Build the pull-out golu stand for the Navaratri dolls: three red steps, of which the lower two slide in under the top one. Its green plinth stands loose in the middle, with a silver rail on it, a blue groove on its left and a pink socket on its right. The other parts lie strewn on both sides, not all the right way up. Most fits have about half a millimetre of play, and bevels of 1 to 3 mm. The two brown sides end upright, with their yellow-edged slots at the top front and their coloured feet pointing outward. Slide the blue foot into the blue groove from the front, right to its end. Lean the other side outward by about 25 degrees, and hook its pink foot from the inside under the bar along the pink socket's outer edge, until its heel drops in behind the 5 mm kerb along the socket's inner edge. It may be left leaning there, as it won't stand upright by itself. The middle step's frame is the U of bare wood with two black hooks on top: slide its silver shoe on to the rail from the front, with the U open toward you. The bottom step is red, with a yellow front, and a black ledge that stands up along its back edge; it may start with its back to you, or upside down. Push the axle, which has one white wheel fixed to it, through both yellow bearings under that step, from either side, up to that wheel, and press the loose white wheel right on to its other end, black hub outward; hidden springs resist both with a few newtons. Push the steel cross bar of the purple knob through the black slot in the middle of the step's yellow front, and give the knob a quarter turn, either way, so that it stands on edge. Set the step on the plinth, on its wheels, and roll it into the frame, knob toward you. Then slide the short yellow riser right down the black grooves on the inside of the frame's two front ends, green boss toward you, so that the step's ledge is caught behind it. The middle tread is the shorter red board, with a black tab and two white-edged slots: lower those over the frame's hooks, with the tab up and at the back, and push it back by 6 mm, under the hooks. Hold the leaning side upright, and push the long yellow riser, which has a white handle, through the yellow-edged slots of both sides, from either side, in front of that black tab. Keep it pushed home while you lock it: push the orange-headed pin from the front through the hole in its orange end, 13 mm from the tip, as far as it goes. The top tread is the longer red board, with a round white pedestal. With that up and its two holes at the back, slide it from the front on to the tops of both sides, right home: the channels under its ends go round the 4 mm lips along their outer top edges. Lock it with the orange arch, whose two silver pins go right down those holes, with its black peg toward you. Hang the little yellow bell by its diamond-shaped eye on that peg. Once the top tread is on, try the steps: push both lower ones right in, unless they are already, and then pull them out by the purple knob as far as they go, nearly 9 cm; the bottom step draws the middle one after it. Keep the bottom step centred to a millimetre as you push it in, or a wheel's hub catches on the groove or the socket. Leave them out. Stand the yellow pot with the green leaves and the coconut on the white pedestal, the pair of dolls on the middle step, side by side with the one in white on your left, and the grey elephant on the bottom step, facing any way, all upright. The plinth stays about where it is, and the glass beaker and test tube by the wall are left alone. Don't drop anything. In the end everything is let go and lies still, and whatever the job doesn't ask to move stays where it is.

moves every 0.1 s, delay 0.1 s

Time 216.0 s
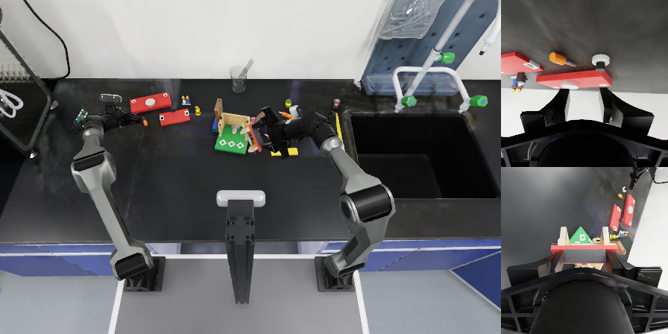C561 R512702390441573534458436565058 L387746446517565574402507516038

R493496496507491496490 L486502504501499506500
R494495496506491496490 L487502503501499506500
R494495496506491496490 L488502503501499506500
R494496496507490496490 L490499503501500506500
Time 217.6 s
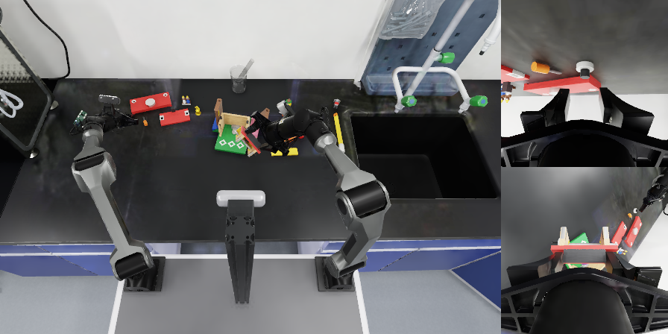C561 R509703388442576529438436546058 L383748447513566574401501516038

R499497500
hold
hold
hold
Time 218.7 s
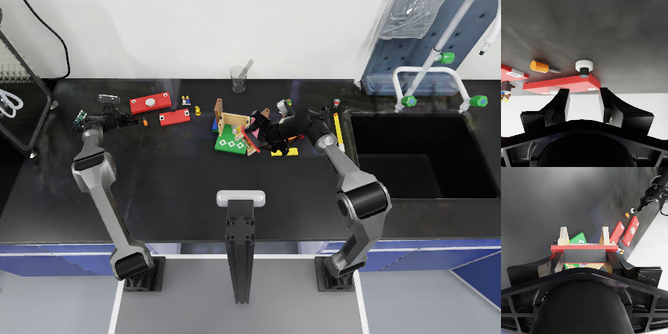C561 R509702388442576530439435545058 L382747448512565575401501515038

L507521509
L508523508
L508521507
L508516506
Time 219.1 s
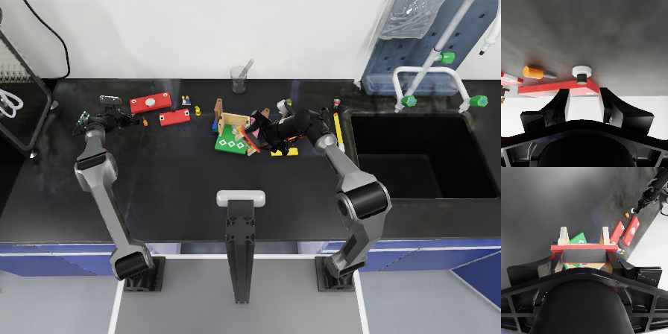C561 R509702388442576530439435545058 L382752450512565575401501514038

L507513505
L507510504
L506508503
L504507501
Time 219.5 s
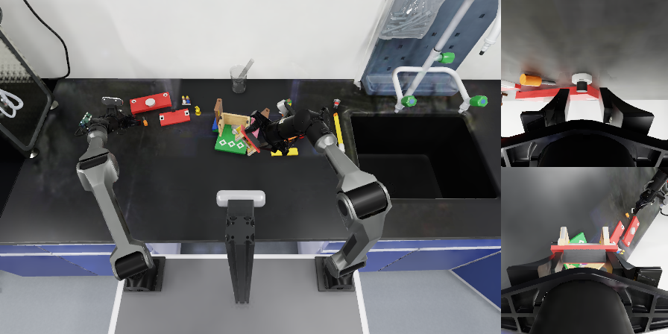C561 R509702388442576530439435545058 L382754451512565575401501514038

L502507499499501500500
L502507499499501500462
L502507499499501500462
L503507499499501500478
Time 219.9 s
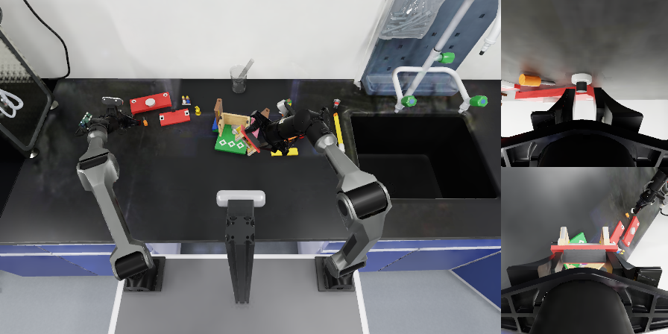C561 R509702388442576530439435545058 L382754451512565576401501514012

L503507499499501500489
L503507499499501500489
L503507499499501500489
L504497499
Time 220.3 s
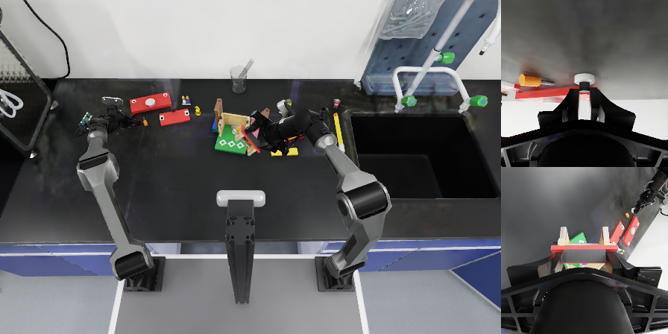C561 R509702388442576530439435545058 L382754451512565576401501515012

L505488499499501498490
L504484499
L502480499499500500490
L502481500
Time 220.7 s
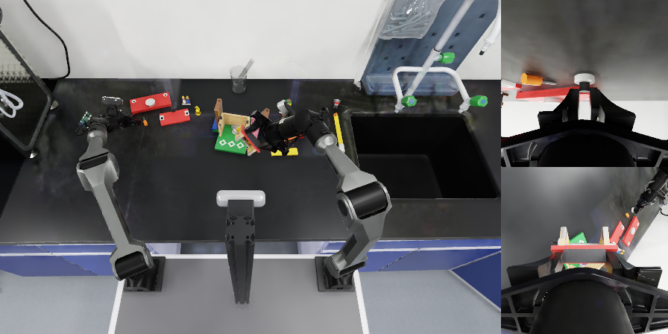C561 R509702388442576530439435545058 L383753451512566574401502514012

L501485501
L503489501
L504491501
L504492501
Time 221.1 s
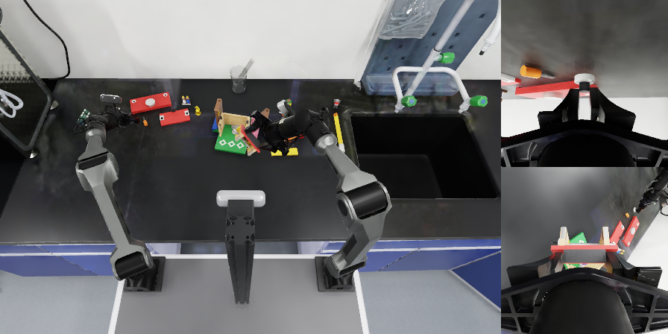C561 R509702388442576530439435545058 L382751451511566574401501514012

L504492501
L504493501
L503495501
L502498501
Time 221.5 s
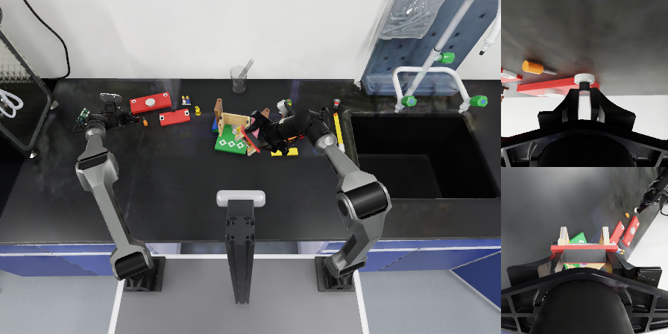C561 R509702388442576530439435545058 L383749451511566575401501514012

hold
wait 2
L510498500500501497490
L521496500500502495490
L533490499499503492490
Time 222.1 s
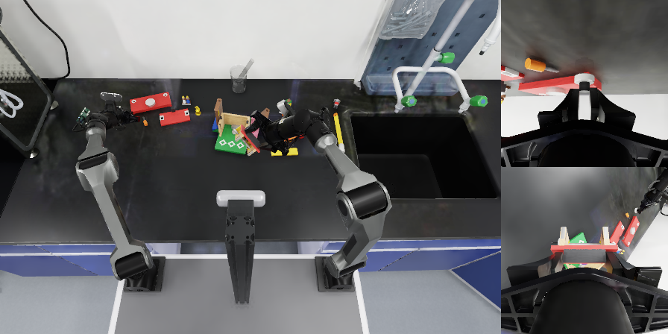C561 R509702388442576530439435545058 L385748451513565575401502515012

L541485499499503490490
L539485498499503490490
L539484497499503490490
L539485495499503490490
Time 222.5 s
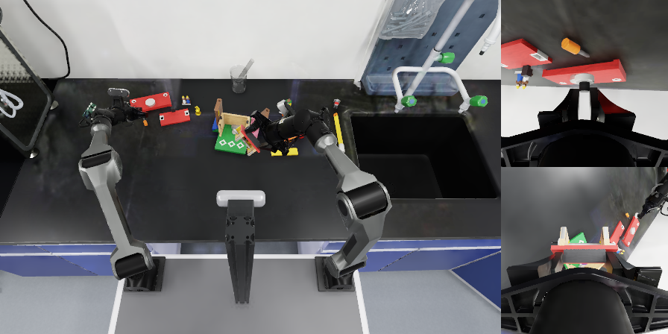C561 R509702388442576530439435545058 L397742452521564574402510519012

L541484494498503489490
L531490495498502491490
L531489494498502491490
L533488493497503490490
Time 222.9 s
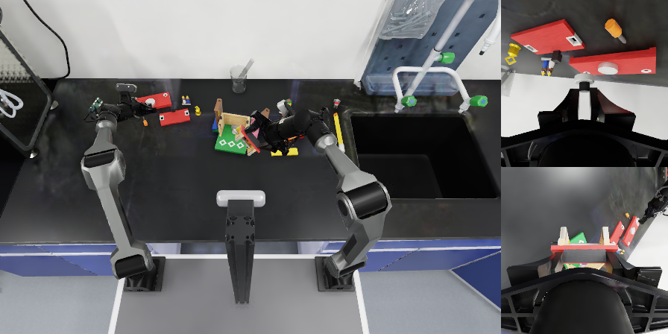C561 R509702388442576530439435545058 L407736451528562573404517522012

L538486491497503489490
L531490493497503491490
L539485489497503489490
L548480485496504487490
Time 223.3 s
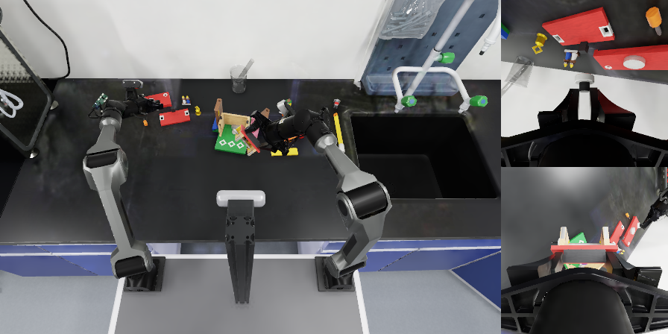C561 R509702388442576530439435545058 L418729449536561571407525525013

L558473480495506484490
L563470478495507483490
L562470474494507483490
L560472472493507483490
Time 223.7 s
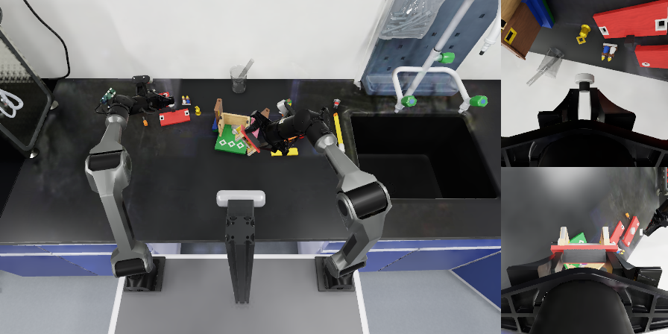C561 R509702388442576530439435545058 L437716443549557567413539530013

L551478473493506485490
L544483475493505487490
L538487476493505488490
L527495483494503490490
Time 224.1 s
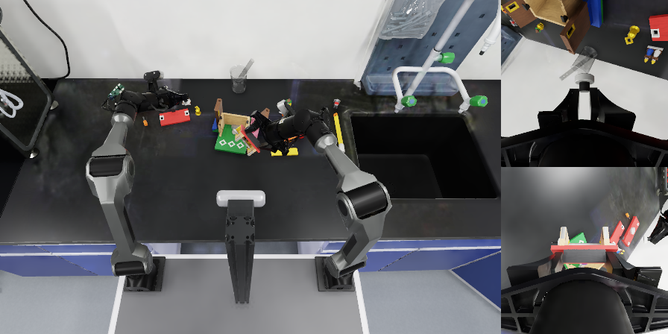C561 R509702388442576530439435545058 L451706435559553561420550533013

L527496482494504490490
L529495480493504490490
L534493476492505489490
L528496482493504491490
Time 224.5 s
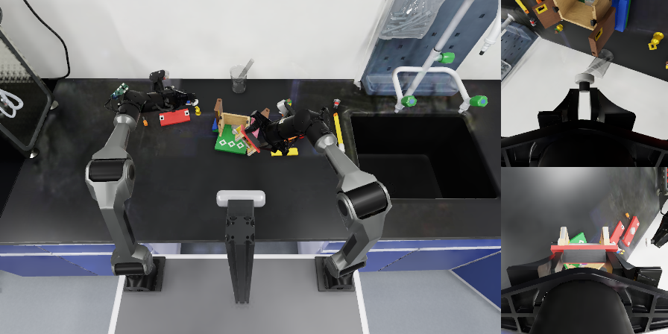C561 R509702388442576530439435545058 L459700429564550558425556534013

L528497480493505491490
L529497477492505491490
L533496474491506490490
L527499480492505491490
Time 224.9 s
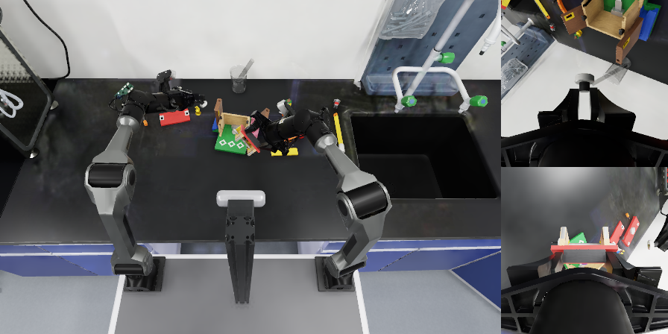C561 R509702388442576530439435545058 L468695422570548553430562536013

L527502478491506491490
L529503475490506491490
L532503472489506491490
L525505480491505492490
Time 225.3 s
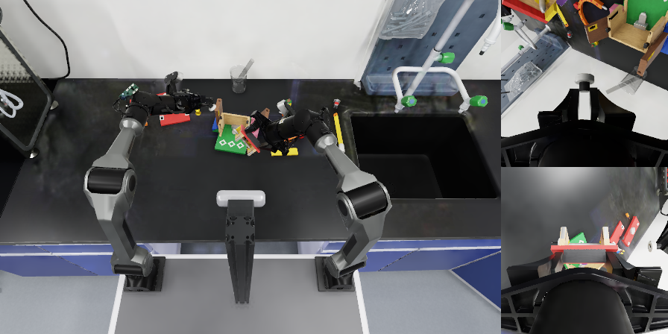C561 R509702388442576530439435545058 L476691414575547547436567537013

L522507482491505493490
L520510483491504494490
L520511483491504495490
L519515486492504495490
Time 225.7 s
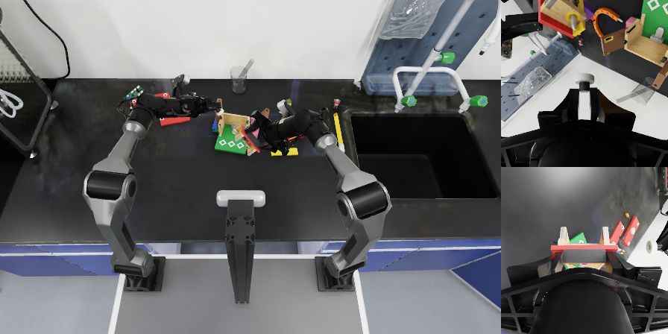C561 R509702388442576530439435545058 L481689409578546542439570537013

L517518489493503496490
L514520492493502496490
L512519495494502497490
L510518497495501497490
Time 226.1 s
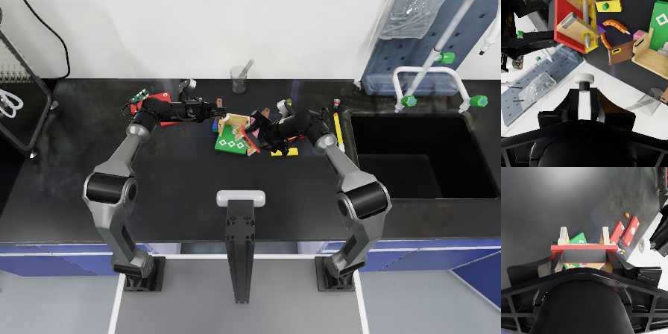C561 R509702388442576530439435545058 L486690404580546538441573536013

L509519499495501497490
L509519499495500497490
L509520500496500497490
L507518501496500498490
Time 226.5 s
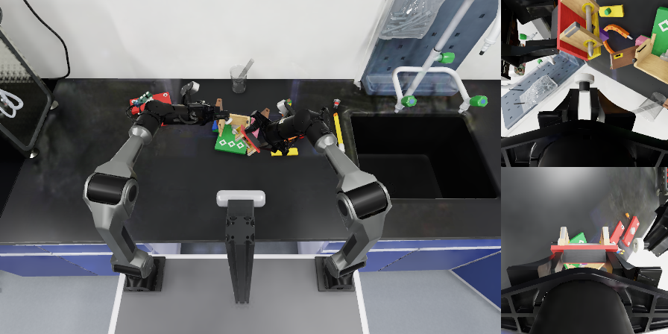C561 R509702388442576530439435545058 L488692403581546537442573536013

L505516502496500498490
L504514502496500498490
L503514502495500498490
L504515502495500498490
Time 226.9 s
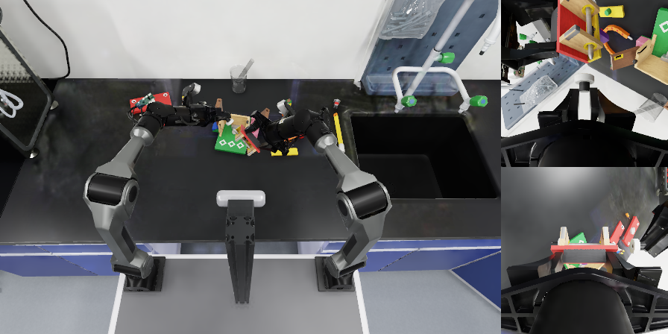C561 R509702388442576530439435545058 L488692403581546537442573536013

L503515502495500498490
L503514502496500498490
L502512502497500499490
L501508501
L501503501
